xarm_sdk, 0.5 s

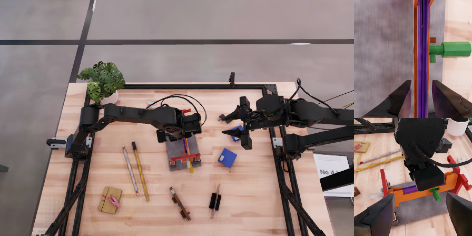R 26 -152 281, 7 85 -53, 100 -9 0, 45. L 58 -3 102, 18 -22 -96, 16 -96 24, 18. Camera -303 8 1029, 43 1 -90, 1 -100 -1
right.set_servo_cartesian([25.9, -152.1, 280.7, -179.6, -58.2, 84.7])
right.set_gripper_position(475)
left.set_servo_cartesian([58.5, -2.7, 101.9, 165.7, -7.8, 11.3])
left.set_gripper_position(192)

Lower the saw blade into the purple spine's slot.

right.set_servo_cartesian([25.9, -152.0, 280.4, -179.6, -58.0, 84.7])
left.set_servo_cartesian([59.0, -2.1, 106.2, 165.4, -10.8, 12.6])
left.set_gripper_position(198)
